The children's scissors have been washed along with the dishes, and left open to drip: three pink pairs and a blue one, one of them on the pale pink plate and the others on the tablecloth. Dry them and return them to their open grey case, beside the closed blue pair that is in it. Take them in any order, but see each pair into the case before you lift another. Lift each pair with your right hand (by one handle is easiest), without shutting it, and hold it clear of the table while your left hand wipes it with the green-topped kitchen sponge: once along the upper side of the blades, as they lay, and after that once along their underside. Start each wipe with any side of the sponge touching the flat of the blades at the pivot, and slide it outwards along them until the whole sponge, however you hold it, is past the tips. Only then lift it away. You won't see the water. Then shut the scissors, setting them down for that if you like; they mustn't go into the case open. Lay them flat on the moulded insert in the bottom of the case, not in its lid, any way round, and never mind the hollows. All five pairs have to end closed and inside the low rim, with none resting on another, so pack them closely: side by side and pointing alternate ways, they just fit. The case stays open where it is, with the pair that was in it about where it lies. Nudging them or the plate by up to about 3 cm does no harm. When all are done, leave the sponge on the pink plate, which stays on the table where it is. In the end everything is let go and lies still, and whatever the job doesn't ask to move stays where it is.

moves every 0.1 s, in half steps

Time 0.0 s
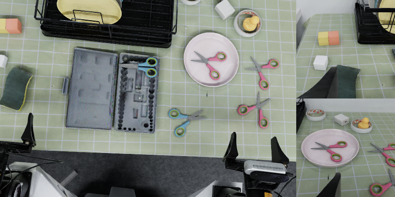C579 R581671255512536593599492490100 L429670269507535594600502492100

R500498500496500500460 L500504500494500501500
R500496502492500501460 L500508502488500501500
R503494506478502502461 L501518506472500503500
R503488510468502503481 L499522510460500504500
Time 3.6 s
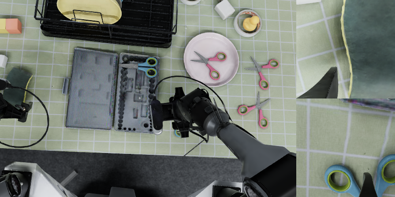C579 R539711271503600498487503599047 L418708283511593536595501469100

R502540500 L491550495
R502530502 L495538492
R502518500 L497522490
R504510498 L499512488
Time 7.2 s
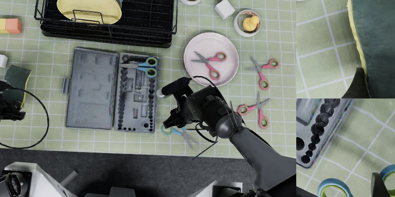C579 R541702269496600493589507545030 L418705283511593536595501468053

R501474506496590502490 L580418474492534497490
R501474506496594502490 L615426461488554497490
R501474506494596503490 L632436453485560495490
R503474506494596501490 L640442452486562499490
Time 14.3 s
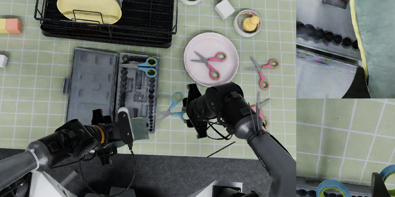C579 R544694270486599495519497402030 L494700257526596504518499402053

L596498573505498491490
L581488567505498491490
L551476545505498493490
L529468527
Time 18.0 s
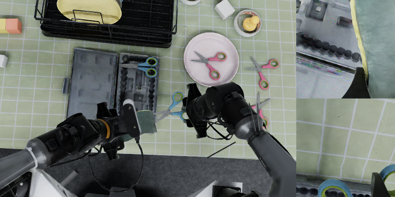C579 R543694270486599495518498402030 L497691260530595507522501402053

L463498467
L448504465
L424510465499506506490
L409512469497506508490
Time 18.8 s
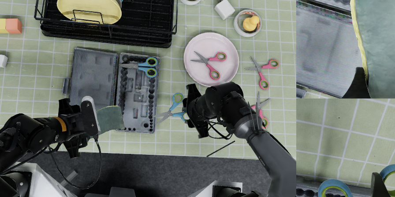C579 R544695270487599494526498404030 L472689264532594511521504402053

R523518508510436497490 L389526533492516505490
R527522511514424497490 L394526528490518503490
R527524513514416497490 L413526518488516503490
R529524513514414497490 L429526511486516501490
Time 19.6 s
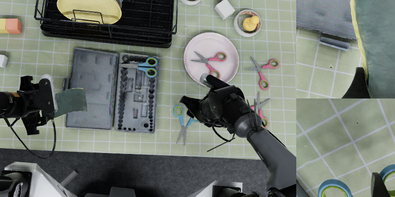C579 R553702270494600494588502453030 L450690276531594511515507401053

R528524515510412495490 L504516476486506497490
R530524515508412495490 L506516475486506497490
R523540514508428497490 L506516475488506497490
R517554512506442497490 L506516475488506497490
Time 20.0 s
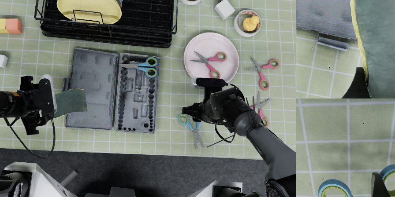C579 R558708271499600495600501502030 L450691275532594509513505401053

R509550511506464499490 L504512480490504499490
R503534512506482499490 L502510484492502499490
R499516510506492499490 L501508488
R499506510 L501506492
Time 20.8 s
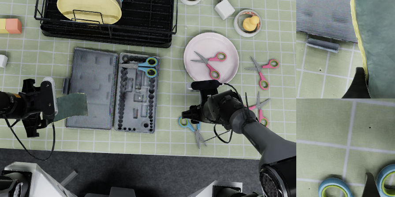C579 R559714271501600496599500513043 L450692273532594505512501401053

R497500506
R497498506
R498482504
R498464502
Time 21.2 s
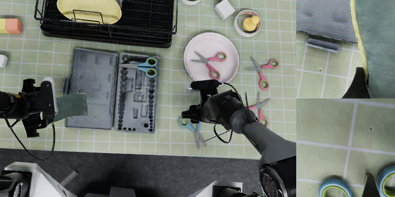C579 R559714272500600497599500514043 L450692273532594505512501401053

R490456475502478500530
R479456446502458500530
R478470438500454498517
R484484443496462498500
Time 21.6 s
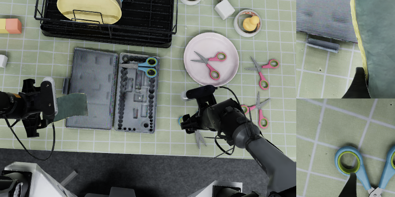C579 R556708267500600499596501529073 L450692273532594505512501401053

R493492467498478498500
R498494482498488498500
R499496490
R501496492
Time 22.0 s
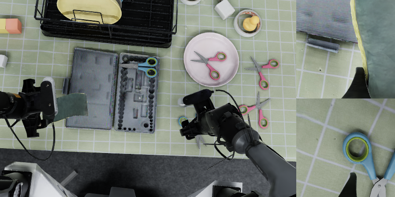C579 R555707263500600498593501537073 L450692273532594505512501401053

R501496492
R501496492
R501496494
R502498496
hold
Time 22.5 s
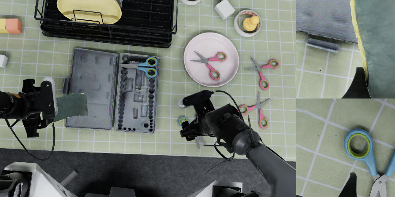C579 R555707263500600498593501538073 L450692273532594505512501401053

hold
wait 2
R497512494500502500500
R495524486500504500500
R495534488
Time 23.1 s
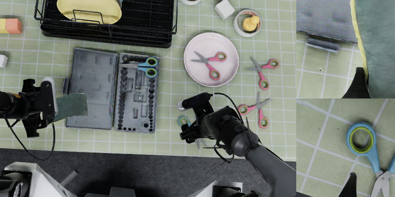C579 R555708260501600496592500539073 L450692273532594505512501401053

R496540496
R496534502
R496530504
R496518504
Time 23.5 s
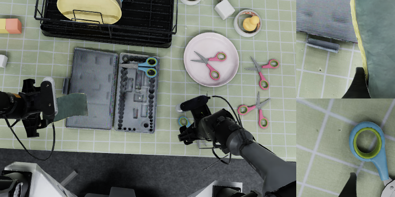C579 R555713260501600497592500538073 L450692273532594505512501401053

R496512504
R496508504
R496506504
R498506504
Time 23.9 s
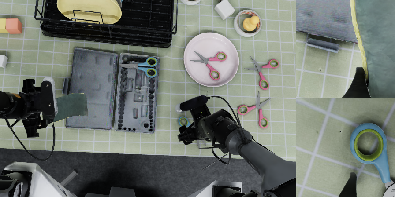C579 R555714260501600497593500538073 L450692273532594505512501401053

R498506504
R498504504
hold
hold
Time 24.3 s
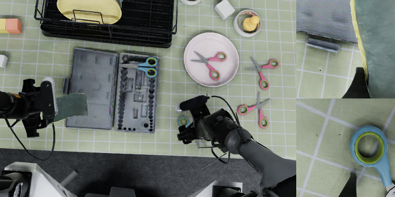C579 R555714260501600497593500537073 L450692273532594505512501401053

hold
hold
R500500500502500500491
R500500500502500500491
R500500500500500500487
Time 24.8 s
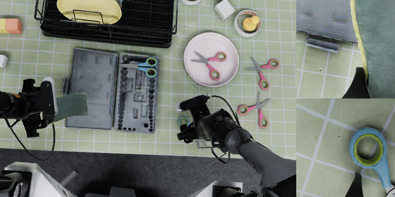C579 R555714261501600498593500537062 L450692273532594505512501401053

R500500500500500500491
R500500500500500500487
R500500500500500500491
R500500500500500500487
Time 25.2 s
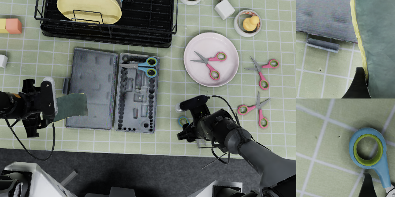C579 R555714261501600498593500537045 L450692273532594505512501401053

R500500500500500500491
R500500500500500500487
R498500500500500500491
R498500500500500500487
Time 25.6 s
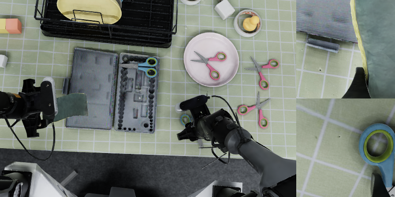C579 R555714261501600498593500537029 L450692273532594505512501401053

R498500500500500500491
R500500502500500500473
R500500502500500500473
R500500502500500500474
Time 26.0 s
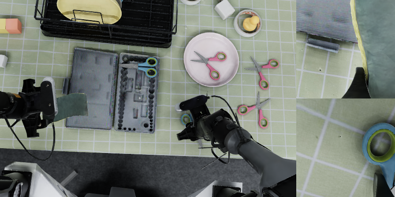C579 R554714261501600498593500537026 L450692273532594505512501401053

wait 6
R498486500
R498470500
R494436505500498500490
R491406507500494500490
R455414534500468502490
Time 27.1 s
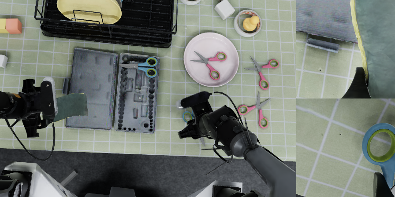C579 R553705263502600498592499540026 L450692273532594505512501401053

R421436558500444502490
R395458577500424502490
R386472583500416502490
R384480584500414500490
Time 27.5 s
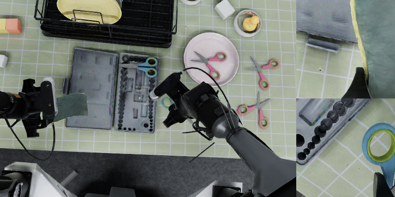C579 R537698276501600500569499573026 L450692273532594505512501401053

R386484583500414500490
R387486581500416500490
R391488577500418500490
R408490565500430500490
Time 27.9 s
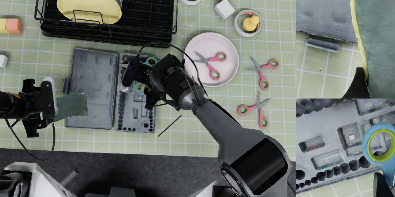C579 R519697291501600502529498596026 L450692273532594505512501401053

R423490552500440500490
R447490533500458500490
R462490520500470500490
R479492508498484500490
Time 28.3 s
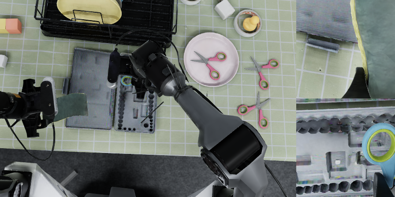C579 R510697298501600503506497600026 L450692273532594505512501401053

R490492501498492502490
R496492496
R496492496
R498492496
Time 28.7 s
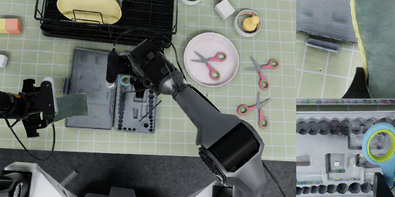C579 R510697298501600502504498600026 L450692273532594505512501401053

R498492496
R498492498
R500492498
R500494500
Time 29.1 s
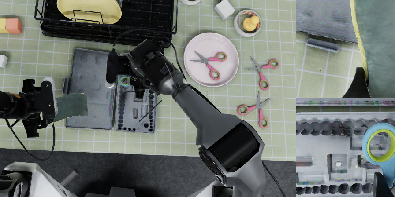C579 R509697298501600501503499600026 L450692273532594505512501401053

R500494500
R500496500
hold
hold
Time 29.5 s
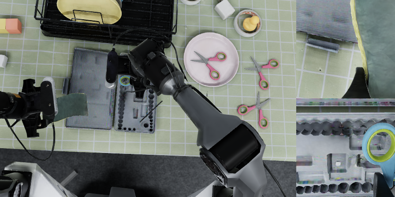C579 R509697298500600502503498600026 L450692273532594505512501401053

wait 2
R500516500498500498490
R500534502496502496490
R500554502495504494490
R500568504495504494490
R500558504
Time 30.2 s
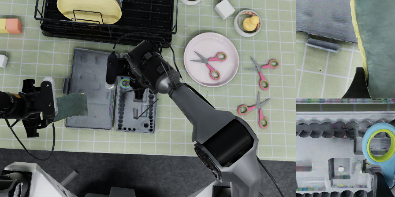C579 R509703297503600498504502600026 L450692273532594505512501401053

R499544506
R500528504
R500520504
R502516502
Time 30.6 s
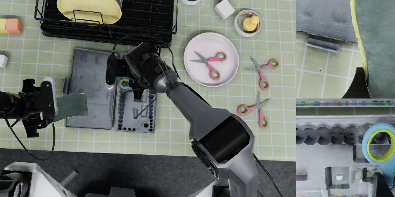C579 R509706297502600499504501600026 L450692273532594505512501401053

R502514502
R502514502
R502514502
R502512502
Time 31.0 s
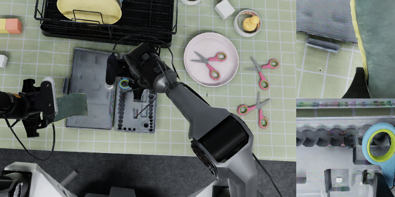C579 R509707297503600498505501600026 L450692273532594505512501401053

R502506500
hold
hold
hold
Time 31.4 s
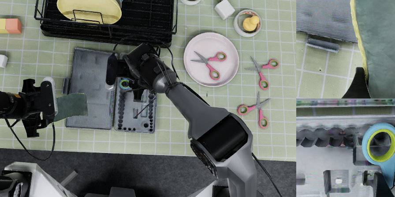C579 R509708298503600499505501600026 L450692273532594505512501401053

hold
R500502504
R499506506
R499504506
R496502504
R496500504
R496500504
R496500504500500502514
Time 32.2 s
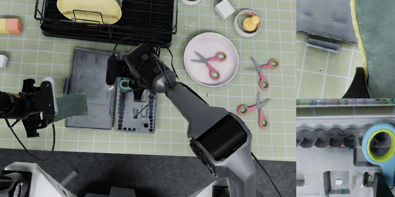C579 R509708297503600498505502600026 L450692273532594505512501401053

R496500504500500502511
R496500504500500502509
R498498504
hold
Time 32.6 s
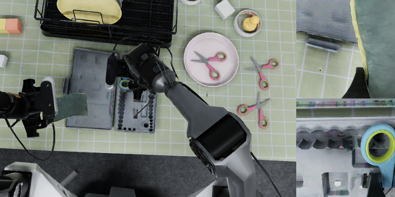C579 R509709298503600498505501600037 L450692273532594505512501401053

hold
R498484502
R498468500
R523450492502520502510
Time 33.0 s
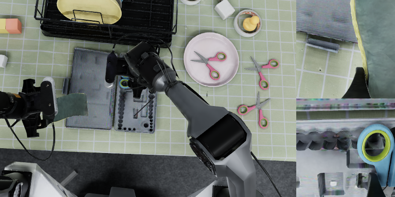C579 R509707299502600500506500600039 L450692273532594505512501401053

R548434481504538502510
R580444472506566501505
R601464466506582499500
R613482465506590499500
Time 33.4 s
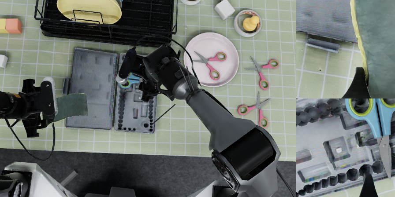C579 R519699295502600501534499594046 L450692273532594505512501401053

R616488469506592499500
R614490469508592499500
R612490469508592499500
R613494467508592499500
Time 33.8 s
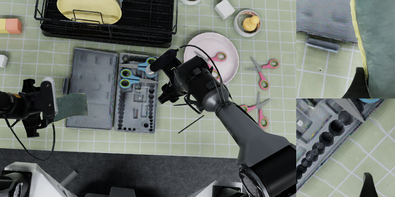C579 R539697289504600503580495560046 L450692273532594505512501401053

R615496467510594499500
R615498467510594499500
R615500467510592499500
R615502465510592501500
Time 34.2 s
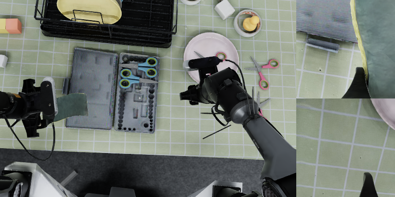C579 R558697284506600505599493510046 L450692273532594505512501401053

R615504465510592501500
R615506463512592501500
R615508463512590499500
R613512463512588499500
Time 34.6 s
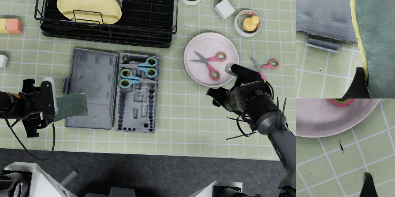C579 R577699279509599507591495459046 L450692273532594505512501401053

R611512463510588499500
R597512466510576501500
R583510470508566499500
R558506476506546499500
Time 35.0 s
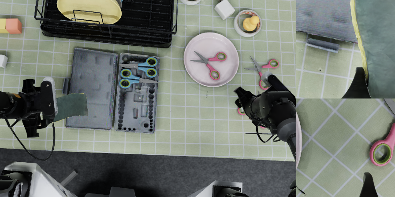C579 R592701275512599508565498424046 L450692273532594505512501401053

R538504482504530500500
R519502486502516500500
R509502489500506498500
R503502492
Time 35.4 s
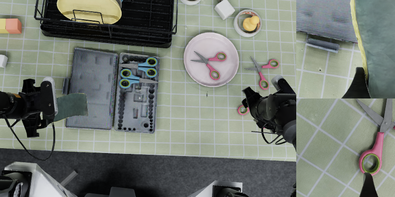C579 R596701275513599508557499418046 L450692273532594505512501401053

R501500492
R501500492
R499502490
R499500492
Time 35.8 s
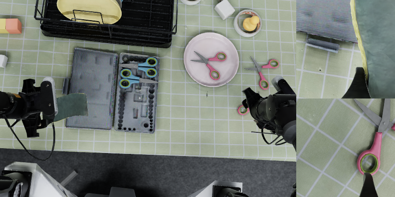C579 R596701274513599508557499418046 L450692273532594505512501401053

R500500496
hold
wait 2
R493518511
R486538521
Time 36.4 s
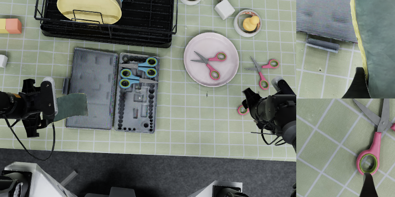C579 R596702274514599508557499418046 L450692273532594505512501401053

R484558524
R488568521
R493558513
R496546504
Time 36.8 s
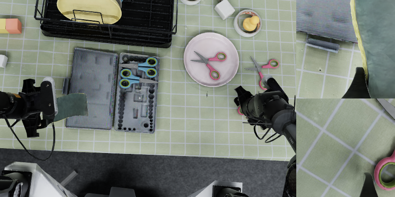C579 R594711277514599508557499418046 L450692273532594505512501401053

R498528500
R498516500
R498508498
R498508498
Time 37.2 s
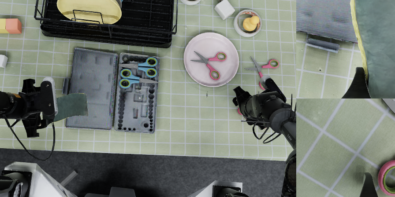C579 R594713277514599508557499418046 L450692273532594505512501401053

R498508498
R498508498
R498506498
hold
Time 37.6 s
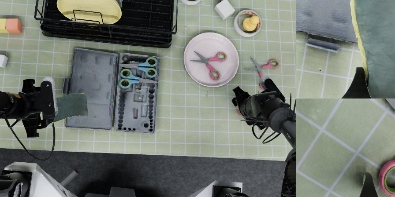C579 R594714277514599508557499418046 L450692273532594505512501401053

hold
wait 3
R500502500
R500502500500500502460
R500502500500500502460
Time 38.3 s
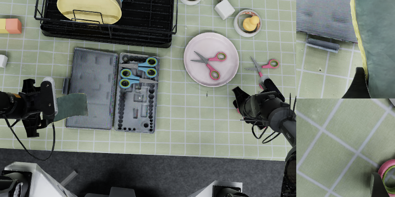C579 R594714277514599508557499418031 L450692273532594505512501401053

R500500500500500500468
R500500500500500500470
R500500500500502502470
R500500500500500500470
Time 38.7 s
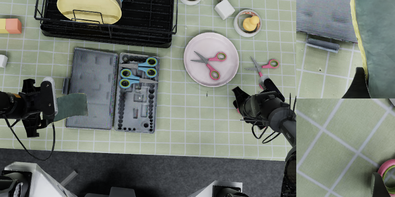C579 R594714277513599508558499418030 L450692273532594505512501401053

R500486500
R500472500
R486454497498480502490
R471440495496458504490
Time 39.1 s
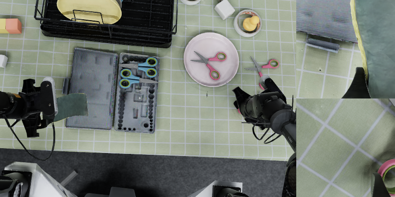C579 R593710277512599508562499421030 L450692273532594505512501401053

R455446494493434507490
R443456493491422507490
R439464494493414507490
R439466494493412507490
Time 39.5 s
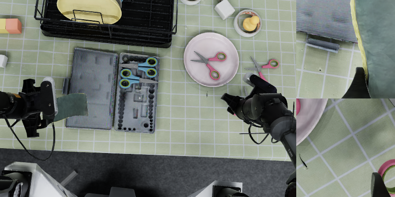C579 R584704275505600507589499454030 L450692273532594505512501401053

R439468494495412509490
R439472492495412509490
R439472494499412510490
R439472494501412510490
